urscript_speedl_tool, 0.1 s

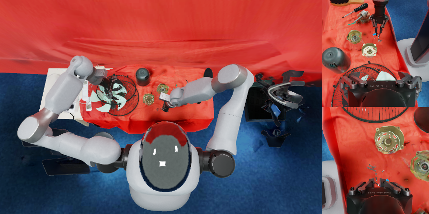R 15 1275 394, -28 96 9, 28 0 96, 14. L -239 1078 435, 47 88 -6, -14 0 -99, 100. Camera 1287, 0 95 30, 100 0 0

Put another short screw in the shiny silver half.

speedl(in_tool([-0.004, 0.003, 0.000, 0.00, 0.00, 0.00]), a=5) # right
rq_move(255) # right
speedl(in_tool([0.000, 0.000, 0.000, 0.00, 0.00, 0.00]), a=5) # left
rq_move(6) # left
